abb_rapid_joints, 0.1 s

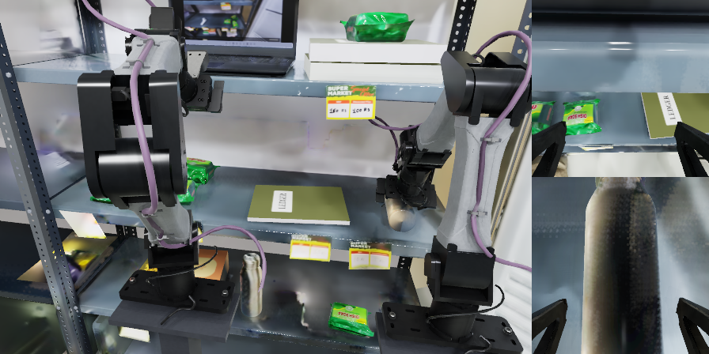R joints 2 102 49 -3 3 4, 406 -227 47, 56 -4 -83, -6 -100 1, 90. L joints 18 49 59 -44 16 9, 275 270 314, 84 -2 -55, -1 -100 2, 90. Camera -458 0 498, 90 14 -42, 16 -99 2
T_ROB_R: MoveAbsJ [1.9,102.1,49.2,-3.1,3.0,4.2], vmax, fine, tool0;
T_ROB_R: g_MoveTo 89.6;
T_ROB_L: MoveAbsJ [17.9,49.5,58.7,-44.0,15.8,9.5], vmax, fine, tool0;
T_ROB_L: g_MoveTo 89.6;

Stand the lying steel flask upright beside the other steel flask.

T_ROB_R: MoveAbsJ [1.7,104.0,49.7,-1.6,2.8,4.1], vmax, fine, tool0;
